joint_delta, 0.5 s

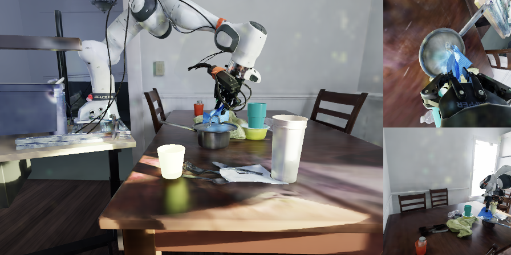R joints -36 51 -25 -72 30 90 -79, 426 -457 155, -10 47 -87, -24 84 48, 37. Camera -67 -1242 296, 41 88 -23, 91 -42 0

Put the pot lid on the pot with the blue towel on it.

R500500500500500500500464
